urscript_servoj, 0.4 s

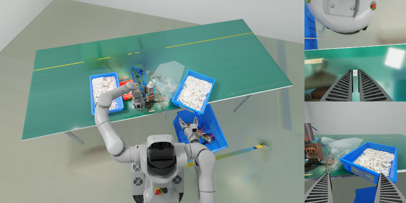R joints -129 2 8 -163 4 -16 6, 332 -256 172, 92 1 -38, 2 -100 2, 119. L joints -46 31 124 -78 10 -35 -53, 514 141 15, 0 -1 -100, -11 99 -1, 14. Camera -187 48 1417, 48 -2 -87, -5 -100 -1
servoj([-2.2473, 0.0413, 0.1416, -2.8439, 0.0705, -0.2853, 0.1107]) # right
rq_move(2) # right
servoj([-0.8036, 0.5463, 2.1678, -1.3667, 0.1828, -0.6118, -0.9304]) # left
rq_move(225) # left

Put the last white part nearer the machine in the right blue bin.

servoj([-0.8036, 0.5462, 2.1677, -1.3700, 0.1845, -0.6102, -0.9297]) # left
rq_move(250) # left
